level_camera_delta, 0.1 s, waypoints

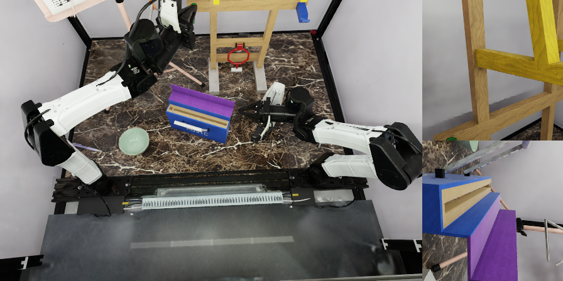R 100 696 399, -98 14 17, -14 -99 0, 0. L -52 435 560, 50 -13 85, 86 2 -50, 0. Camera 878, -1 92 38, 100 1 0

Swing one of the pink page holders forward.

R499501500500500500500 L489477498505495493500
